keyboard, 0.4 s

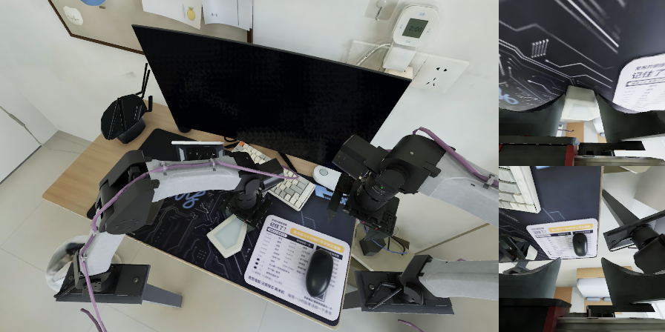R 232 569 194, 0 100 3, 87 2 -49, 87. L -39 706 255, -1 100 -2, 84 0 -55, 69. Camera 719, -1 84 54, 100 1 0

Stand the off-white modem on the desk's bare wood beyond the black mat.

R> d1 s1 L> x43
